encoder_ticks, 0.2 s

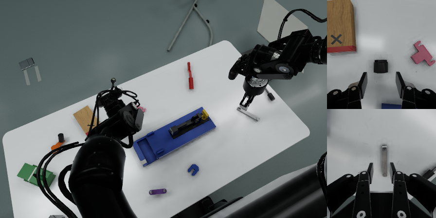R joints 101 -26 -56 71 -57 48 14, 346 -313 76, -12 -7 -99, 44 -90 1, 35. L joints -94 3 49 -51 1 -23 27, 503 169 61, 33 4 -94, 11 -99 0, 54. Camera 136 167 847, 40 -20 -89, -45 -89 0
3198,1749,1408,2857,1405,2594,2205,35,983,2079,2607,1465,2054,1785,2355,54

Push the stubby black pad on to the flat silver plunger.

3177,1759,1405,2833,1376,2595,2232,36,983,2079,2607,1465,2054,1785,2355,54
